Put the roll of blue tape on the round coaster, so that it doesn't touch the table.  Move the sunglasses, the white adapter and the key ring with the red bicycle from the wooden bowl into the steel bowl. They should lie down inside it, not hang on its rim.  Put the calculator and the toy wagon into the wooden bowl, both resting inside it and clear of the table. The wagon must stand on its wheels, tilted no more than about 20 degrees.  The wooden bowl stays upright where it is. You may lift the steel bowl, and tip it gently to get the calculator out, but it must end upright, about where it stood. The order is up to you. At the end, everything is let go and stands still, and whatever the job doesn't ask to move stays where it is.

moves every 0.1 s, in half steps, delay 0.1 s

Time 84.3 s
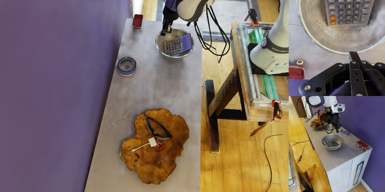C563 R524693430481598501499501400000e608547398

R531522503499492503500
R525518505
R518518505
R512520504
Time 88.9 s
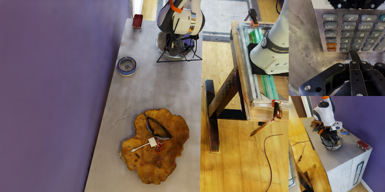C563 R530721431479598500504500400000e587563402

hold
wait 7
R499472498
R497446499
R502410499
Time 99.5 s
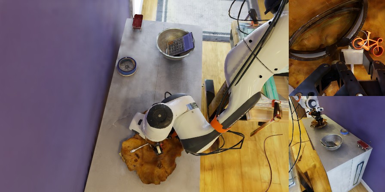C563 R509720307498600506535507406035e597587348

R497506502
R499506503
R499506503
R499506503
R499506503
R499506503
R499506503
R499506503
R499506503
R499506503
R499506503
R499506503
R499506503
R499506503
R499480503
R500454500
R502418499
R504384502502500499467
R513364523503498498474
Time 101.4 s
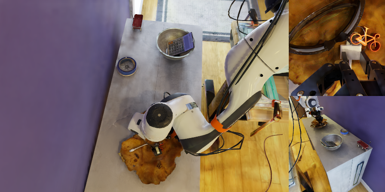C563 R507717305496600505535506406023e597586348

R527356542505498497480
R500500500500500500488
R500500500500500500495
R503522498
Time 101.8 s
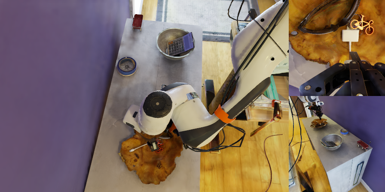C563 R504706305495600503535505407000e598580351

R502506499
R502488496
R504480495
R505478497
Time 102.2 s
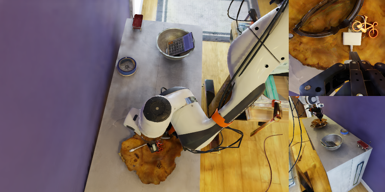C563 R503709305494600504536506407000e598583350

R506480498
R508482502
R509484503
R511486505
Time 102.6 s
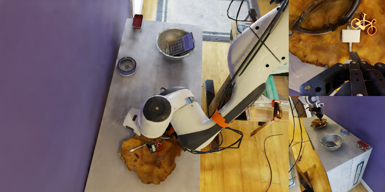C563 R503708304494600503536505407000e598582350

R512490507
R509494506
R507498507
R507502507
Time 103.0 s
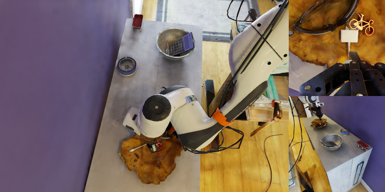C563 R503706304495600503536505407000e598581350

R505502507
R503502505
hold
hold
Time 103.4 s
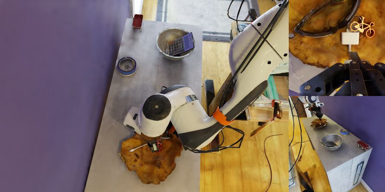C563 R504707305496600504535505407000e598581350

hold
hold
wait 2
R507502503497500507540
R513504505492500510540
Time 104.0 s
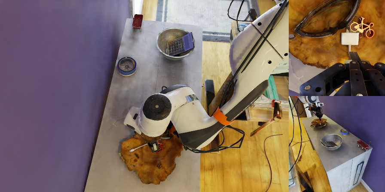C563 R504706305495600503535505407004e599580350

R520504508489500512540
R526504509489500512531
R523500506490500507522
R524500503489500505512
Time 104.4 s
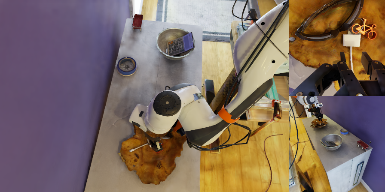C563 R506708306489599501535505406037e600578351

R522498500487500506500
R520500501487498506500
R517500500489498505500
R513500498491496504500
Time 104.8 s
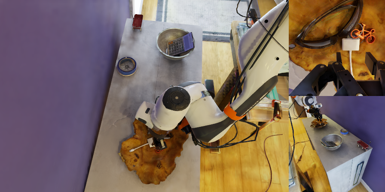C563 R509708307485599498534503406045e602575352

R508498497494496502500
R502496496496496501500
R499496496494496499500
R497498495496496501500
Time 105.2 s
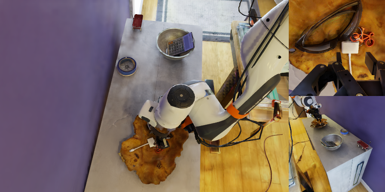C563 R510708308484599496534502406045e603574352

R498498497
hold
hold
hold
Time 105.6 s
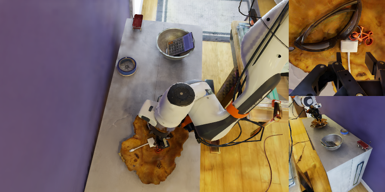C563 R510707307484599495535501406045e603573352

hold
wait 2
R496516501
R493532500
R492540498497500499500
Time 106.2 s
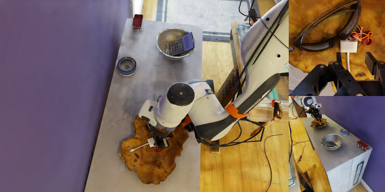C563 R510708307484599494535500406045e602574353

R487548499
R486548500
R484546499
R483544492
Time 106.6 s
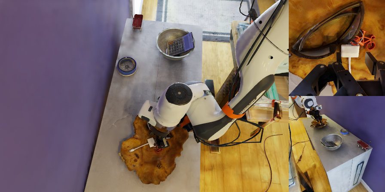C563 R510713308485599493535498406045e600575353

R482542491
R480536489
R478534489
R478534489
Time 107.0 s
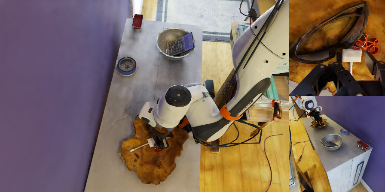C563 R510716308485599493535498406045e599577352

R478534489
R480534489
R480534489
R480528489
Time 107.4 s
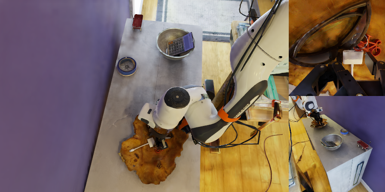C563 R510718308485599493535498406045e598579352

R480524489
R482520491
R482518491
R483518490501500502460
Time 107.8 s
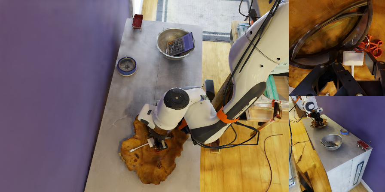C563 R509719308485599493535499406045e598580351

R485518493501500502460
R489514495503500501460
R496514501503502501469
R501512504502502499480
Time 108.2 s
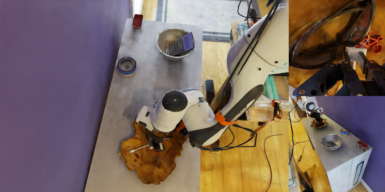C563 R507719306484598492536499407016e597582351

R502512506503502498490
R505512504
R505512504
R505512504
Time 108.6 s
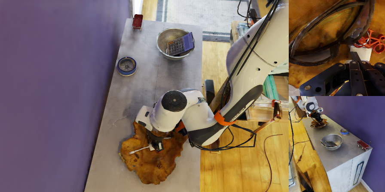C563 R507720306484598492535499406000e597582351

R505512504
R505512504
R505512504
R505512504
R505512504
R505512504
R505512504
R505512504
R505512504
R505512504
R505512504
R505512504
R505512504
R505512504
R505512504
R505512504
R505512504
R505492504504500492500
R507474503508500487500
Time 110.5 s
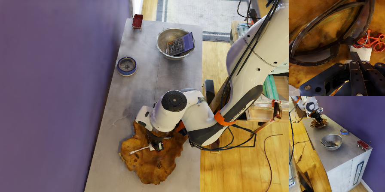C563 R507720306484598492535499406000e597582351

R509450499510500479540
R508430494511500478540
R509420492511500478540
R512418492512502479535
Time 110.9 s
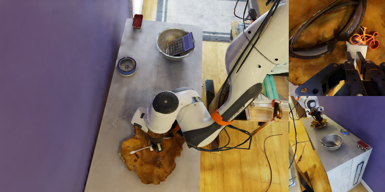C563 R507715304495600495537497407023e596582351

R512436499510504486525
R511454505510504493516
R511470512508504497507
R511478516509504499500
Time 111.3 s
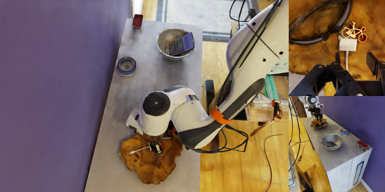C563 R508709302500600496537497407048e597581352

R511478516509504499500
R510478515509504499500
R508478512506504498500
R507480507
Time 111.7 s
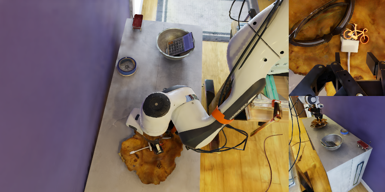C563 R508708303500600499536499407049e597580352

R506486505
R506494505
R506502505
R506506505
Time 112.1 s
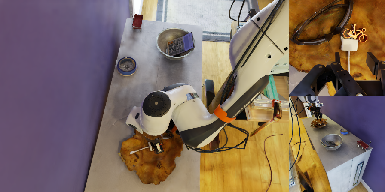C563 R508706304501600500535500406049e598579352

R504504502
hold
hold
hold
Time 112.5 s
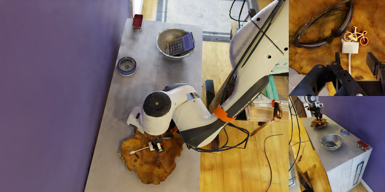C563 R509707304501600500535500406049e598579352

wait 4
R496518498498506504500
R494536495497514507500
R495546493497518507500
R496554491496518505500
